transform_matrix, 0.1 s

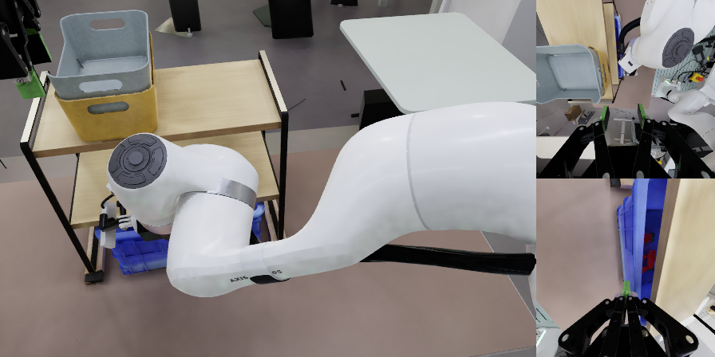R 420 70 149, 37 1 -93, 93 4 37, 0. L 397 186 531, 9 0 -100, -100 -4 -9, 60. Camera -69 -11 806, 68 -11 -73, -16 -99 0
right matrix: -0.040 0.927 0.374 0.420 0.999 0.039 0.012 0.070 -0.003 0.374 -0.927 0.149; gripper: 0.000
left matrix: 0.041 -0.996 0.085 0.397 -0.999 -0.041 0.002 0.186 0.001 -0.085 -0.996 0.531; gripper: 0.060

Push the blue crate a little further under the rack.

right matrix: -0.042 0.926 0.376 0.426 0.999 0.041 0.011 0.070 -0.005 0.376 -0.927 0.150
left matrix: 0.041 -0.995 0.086 0.397 -0.999 -0.041 0.002 0.186 0.002 -0.086 -0.996 0.531
